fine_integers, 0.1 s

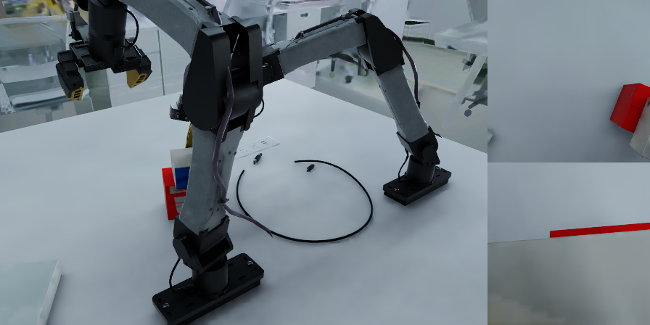R 244 196 147, 17 63 -76, 91 -40 -13, 94. L 273 354 326, 48 -1 -87, 2 -100 2, 94. Camera -492 598 589, 71 -52 -48, -59 -81 0
24430,19596,14718,-21882,-13523,-6874,9400,27282,35438,32575,30242,409,7816,9400

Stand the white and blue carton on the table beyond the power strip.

24107,19161,12977,-21940,-14235,-7419,9400,27290,35438,32584,30240,411,7824,9400
